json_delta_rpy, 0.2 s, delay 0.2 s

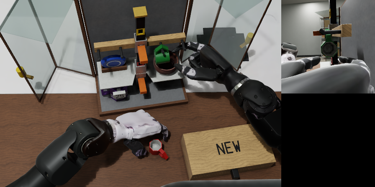R 551 -26 172, -5 96 27, 100 6 -5, 35, tips -27 89 164, -28 146 171, -36 102 114, -47 103 106, -63 105 95. L 386 23 17, -36 -36 -86, 59 -80 9, 52, tips 15 99 155, 12 170 153, 27 113 100, 43 111 100, 65 111 101. Camera 97 54 858, 46 0 -89, 1 -100 0

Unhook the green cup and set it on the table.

{"right": {"position": {"x": -0.6, "y": 10.5, "z": 5.7}, "rotation": {"roll": -0.1, "pitch": 0.4, "yaw": 0.2}, "grip": 0.46}, "left": {"position": {"x": 0.7, "y": 2.3, "z": 8.9}, "grip": 0.69}}
